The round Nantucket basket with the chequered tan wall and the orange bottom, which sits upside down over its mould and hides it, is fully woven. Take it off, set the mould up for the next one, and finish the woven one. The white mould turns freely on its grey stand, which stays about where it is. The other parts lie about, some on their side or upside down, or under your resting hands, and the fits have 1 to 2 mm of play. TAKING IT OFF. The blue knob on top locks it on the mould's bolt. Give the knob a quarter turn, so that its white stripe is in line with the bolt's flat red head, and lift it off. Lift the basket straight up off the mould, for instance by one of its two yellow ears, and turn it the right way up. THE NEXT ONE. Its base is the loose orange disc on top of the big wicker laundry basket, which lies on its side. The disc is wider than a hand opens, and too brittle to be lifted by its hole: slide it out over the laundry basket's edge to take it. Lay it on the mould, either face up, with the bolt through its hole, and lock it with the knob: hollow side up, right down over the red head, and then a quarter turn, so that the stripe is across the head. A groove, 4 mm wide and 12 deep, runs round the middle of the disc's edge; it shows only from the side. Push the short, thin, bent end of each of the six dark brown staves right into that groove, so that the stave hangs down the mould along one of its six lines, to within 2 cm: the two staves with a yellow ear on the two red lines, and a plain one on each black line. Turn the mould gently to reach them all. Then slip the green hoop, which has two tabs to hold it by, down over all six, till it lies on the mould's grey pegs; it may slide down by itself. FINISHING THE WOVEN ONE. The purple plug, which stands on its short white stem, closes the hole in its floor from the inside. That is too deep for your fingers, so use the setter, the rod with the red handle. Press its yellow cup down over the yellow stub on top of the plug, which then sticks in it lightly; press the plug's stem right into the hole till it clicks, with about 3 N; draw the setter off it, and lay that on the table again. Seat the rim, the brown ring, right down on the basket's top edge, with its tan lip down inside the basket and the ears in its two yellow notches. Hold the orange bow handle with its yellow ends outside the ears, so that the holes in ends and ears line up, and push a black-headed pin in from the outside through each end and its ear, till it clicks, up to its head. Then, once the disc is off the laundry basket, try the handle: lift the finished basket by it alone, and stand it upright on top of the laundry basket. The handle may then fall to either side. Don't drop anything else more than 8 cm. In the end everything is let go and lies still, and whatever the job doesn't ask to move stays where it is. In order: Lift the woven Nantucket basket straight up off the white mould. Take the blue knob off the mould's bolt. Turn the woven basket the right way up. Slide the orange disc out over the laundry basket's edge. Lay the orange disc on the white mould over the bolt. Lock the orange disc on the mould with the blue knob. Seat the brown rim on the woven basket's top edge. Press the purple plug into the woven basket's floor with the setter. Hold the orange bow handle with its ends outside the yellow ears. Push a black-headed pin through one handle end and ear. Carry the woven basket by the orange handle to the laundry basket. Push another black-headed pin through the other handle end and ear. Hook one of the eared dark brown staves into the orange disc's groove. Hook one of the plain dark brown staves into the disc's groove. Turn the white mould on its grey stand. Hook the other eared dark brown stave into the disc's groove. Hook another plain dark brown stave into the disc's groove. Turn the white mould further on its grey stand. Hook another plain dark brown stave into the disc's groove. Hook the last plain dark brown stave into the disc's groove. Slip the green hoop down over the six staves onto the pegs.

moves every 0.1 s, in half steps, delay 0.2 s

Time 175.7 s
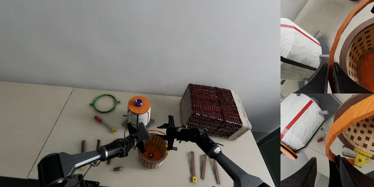C549 R532684344437566541491546412030 L510693346545564562549540423007

R496502502500500502494
R494508504502500500494
R489516511504500500494
R487522515
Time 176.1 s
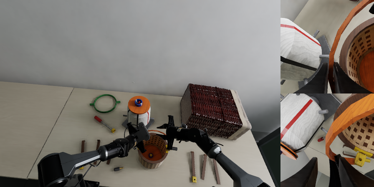C549 R532684344437566541490546412026 L510693346545564562549540423007

R489522511
R491522509
R493520507
R493520507
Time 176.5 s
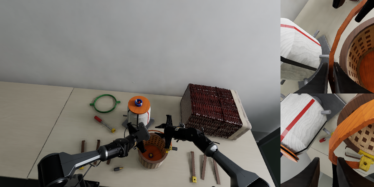C549 R530686347437565543489547412022 L510693346545564562549540423007

R493520507
R494516504
R494516502
R494516502
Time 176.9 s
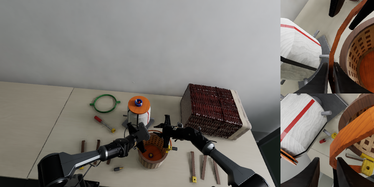C549 R528688348437565543489547412022 L510693346545564562549540423007

R496514502
R500510500
R502508498
R502506496
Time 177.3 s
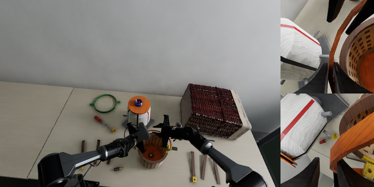C549 R527689349437564543489547413022 L510693346545564562549540423007

R502506496
R502506496
R502506498
hold
hold
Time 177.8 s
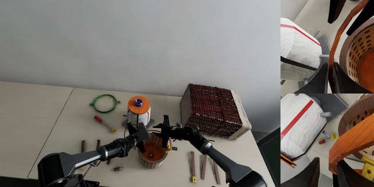C549 R527690349437565543489547412022 L510693346545564562549540423007

hold
hold
R500500500502500500479
R500498500500500500479
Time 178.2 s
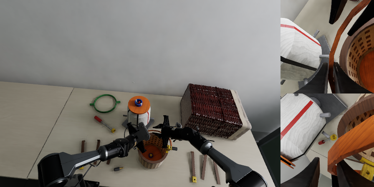C549 R527690349437565542490547412022 L510693346545564562549540423007

R500498500500500500493
hold
hold
hold
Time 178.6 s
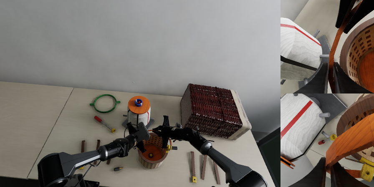C549 R527691349437565542490547412006 L510693346545564562550540423007

L500500500500500500514
L500500500500500500514
L496494494500500500510
L491488489
L482474477
L473466466
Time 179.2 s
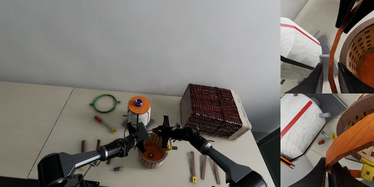C549 R527691349437565542490547412006 L510692346545564562550539423019

L473472468
L474482472
L480496481
L487504489
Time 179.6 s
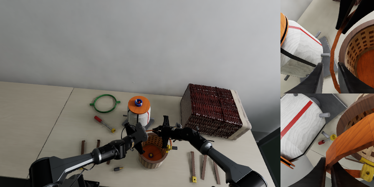C549 R527691349437565542490547412006 L508686342546563562551539423019

L476512482497502508508
L466516471495504510508
L440540447486510521509
L420564428478514532506
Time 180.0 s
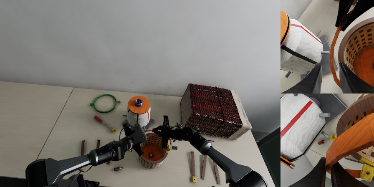C549 R527691349437565542490547412006 L506685339546564562550538423025

L407596419467520543506
L405618419462520547500
L408634423454520548500
L408638425450518548500
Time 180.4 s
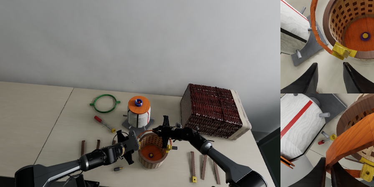C549 R527691349437565542490547412006 L494695329539578549538535414034

L412634427443514545500
L416630424441512543500
L433600435448506532500
L448572446460504523500
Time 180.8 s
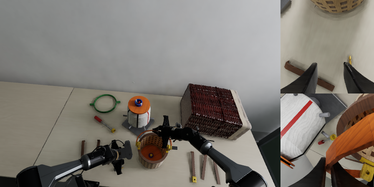C549 R527691349437565542490547412006 L480715318521595522524517404035

L467540464475502514500
L480522478487502507500
L485512485492502505500
L487510487494502504500
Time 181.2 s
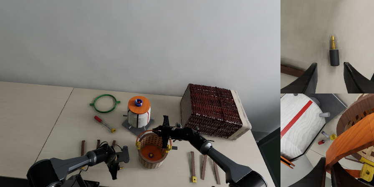C549 R527691349437565542490547412006 L474725312511599504521501402035

L487510487494502506500
L487510487494502506500
L489508489494502504500
L491504493
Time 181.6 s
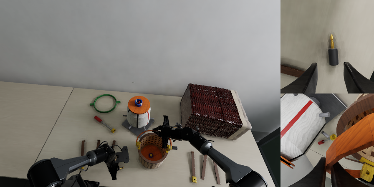C549 R527691349437565542490547412006 L474726311511599503521500402035

L496502496
hold
hold
hold
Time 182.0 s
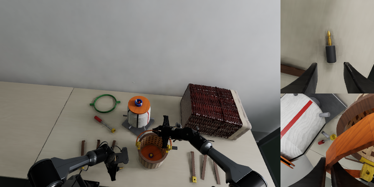C549 R527691349437565542490547412006 L473726310509600501520499402035

hold
L500508500
L502514500500496500500
L504530502502494500494
L506538504502492498494
L508532505504492498500
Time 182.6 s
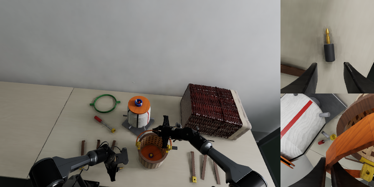C549 R527691349437565542490547412006 L472728310508600499520497402034

L510526505504492496500
L510524505504492496500
L510522503504494496500
L510520503504494498500
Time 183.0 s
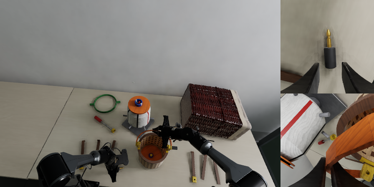C549 R527691349437565542490547412006 L472733310507600499524498403030

L508518503504494498500
L508516503504494498500
L506516504
L506514504
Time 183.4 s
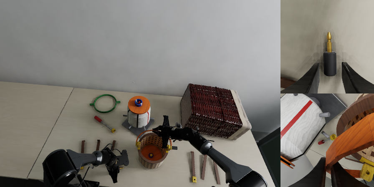C549 R527691349437565542490547412006 L472737309507600500527498404030

L506508504
L506502504
L506500504
L506500504
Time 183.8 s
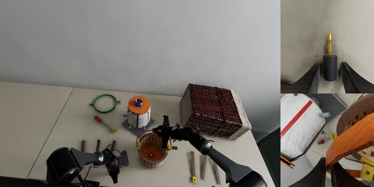C549 R527691349437565542490547412006 L472739310507600500528498404030

L506500504
L506500502
hold
hold
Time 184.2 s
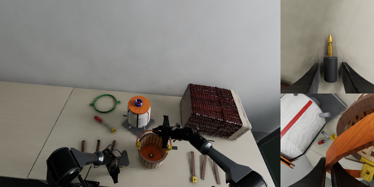C549 R527691349437565542490547412006 L473739310508600501528499404030

hold
hold
L498500500500500500471
L500500500500500500471
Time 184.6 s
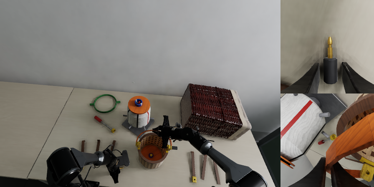C549 R527691349437565542490547412006 L473739310509600501529499404030

L500500500500500500485
L500500500500500500485
L500500500500500500485
hold
L500488500
L500478500
L509450513502504496490
L520424530504510494490
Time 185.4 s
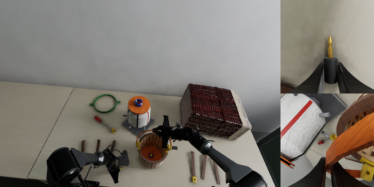C549 R527691349437565542490547412006 L473739310509600501529499404016

L535396561507524485490
L543380583510536479490
L540366593518544474490
L534358596522548472490
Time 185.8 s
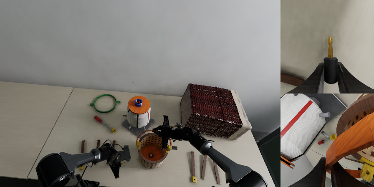C549 R527691349437565542490547412006 L477727316513599503522500403016

L524368580524546476490
L519382565524544478490
L519426539517530485490
L524462520511520489490
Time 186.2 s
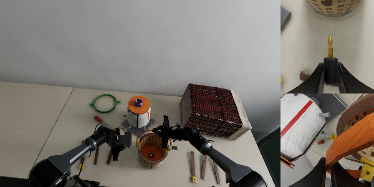C549 R527691349437565542490547412006 L482707332528596509498510400016

L521486506506508494490
L518496503504504496490
L516496503
L510494503
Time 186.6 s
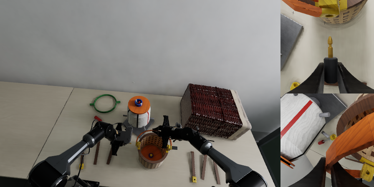C549 R527691349437565542490547412006 L484702335534594511489515402016

L506494504
L506494502
L506494502
L506494502
L504494502
L504494502
L504494502
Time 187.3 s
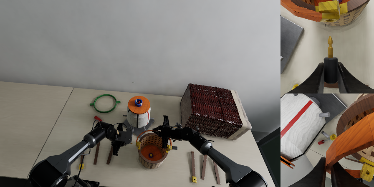C549 R527691349437565542490547412006 L485702335534593511488516402016

L502496504
L502496502
hold
hold
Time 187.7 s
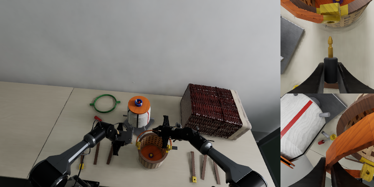C549 R527691349437565542490547412006 L486702335535593511488516402016

hold
L502500500
L504500498
L508500497500498502490
L512500495500496504490
L510500497500496504490
L506502500
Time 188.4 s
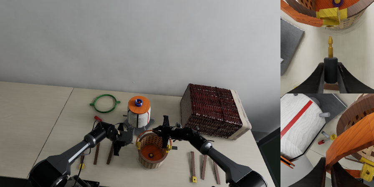C549 R527691349437565542490547412006 L487701335535593511489516402016

hold
L498504502
L496504502
L496502502
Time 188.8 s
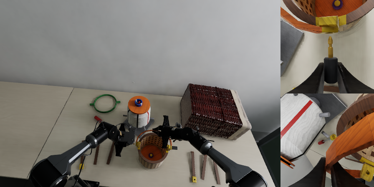C549 R527691349437565542490547412006 L489701334534593511490516402016

L496502502
hold
hold
hold
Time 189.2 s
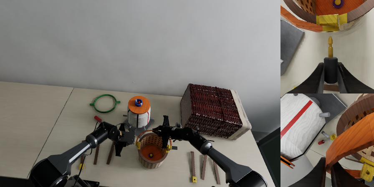C549 R527691349437565542490547412006 L488701334534593512490516402016

hold
L500502500
L502502500
L506502500
L510502499
L512502499
L514498499
L516498499
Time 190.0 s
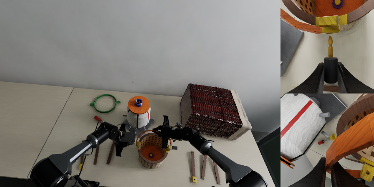C549 R527691349437565542490547412006 L489702334533594512489516402016

L516498499
L516498501
L514498499
L512500499
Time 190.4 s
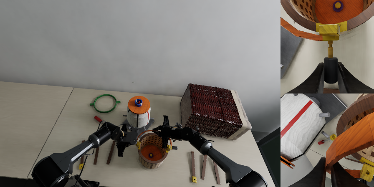C549 R527691349437565542490547412006 L491701334533594512490516402016

L508500499
L506500500
hold
hold
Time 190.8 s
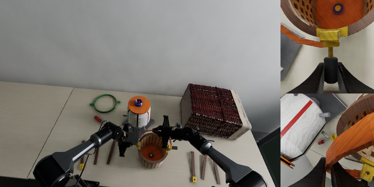C549 R527691349437565542490547412006 L493701334533594512490516402016

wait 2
L504500500
L506500500
L510500499
L514498499
L516498499
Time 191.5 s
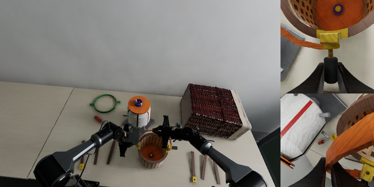C549 R527691349437565542490547412006 L494702334533594512490516402016

L518498499
L518498499
L516498499
L512498499
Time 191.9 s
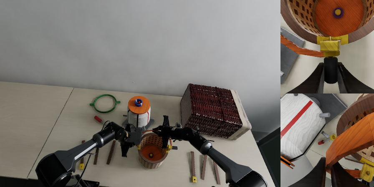C549 R527691349437565542490547412006 L496701334533594512489516402016

L514498497
L514498497
L514498497
L514498497
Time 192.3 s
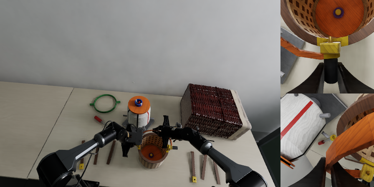C549 R527691349437565542490547413006 L497701334532594512489517402016

L514498497
L514498497
L514498497
L514498497
L512498497
L506500500500500498515
L500500500500500500515
L490494501500500500511
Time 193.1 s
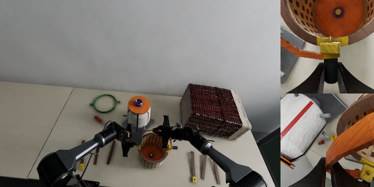C549 R527691349437565542490548413006 L497701334531594513489517402018

L478488500
L458484505496490502500
L441482511494482502500
R498496496508500501496 L426500526486460505500
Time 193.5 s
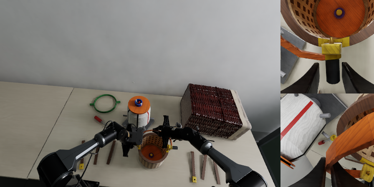C549 R527691349437565542490547413006 L496701335531594513490517402030

R496494494514500501496 L417518541480442506500
R493486487528498500496 L410538549476422506500
R494482480540498499496 L404552554475414508500
R498478478542500497496 L400558548473410508500
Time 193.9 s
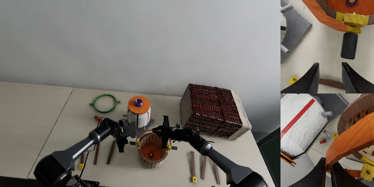C549 R527690348437563545489551415006 L486701340527595514513511401030

R502478480540502495496 L395560544473410508500
R505474486530502496496 L391560537475408508500
R505468492522500496496 L390560531477408510500
R506454498514500499496 L387560523479408510500
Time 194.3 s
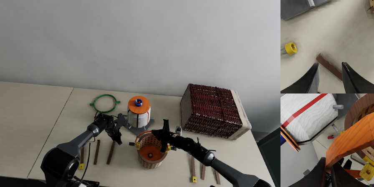C549 R525686345437552557491569428006 L471709349517598512559499420030

R508442501512502499496 L385560515479408510500
R523422512512506501496 L386558505479410510500
R536406523510508503496 L389556497479414510500
R555396530510510505496 L411544491483432507500
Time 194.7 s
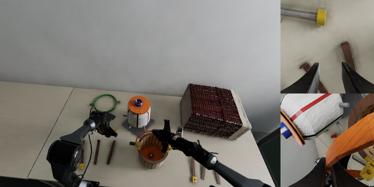C549 R526681344438550560492573432006 L455718354507599507592496461030

R569390537511512507496 L433534487488450505500
R575388534512512505496 L461520487492472505500
R577386530514510505496 L477510488494486502500
R576386526514510503496 L485506487496496502500
